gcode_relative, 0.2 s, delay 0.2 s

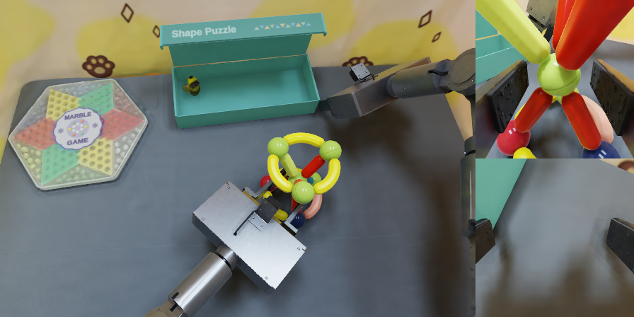R 717 -265 30, 47 24 -85, 47 -88 1, 94. L 490 -140 88, 73 -65 -20, -67 -74 -1, 52. Camera 285 -43 647, 41 1 -91, 1 -100 -1

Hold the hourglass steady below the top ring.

T2 G91 G1 X0.0 Y0.0 Z0.0 A0.0 B0.0 C0.0 S51.9
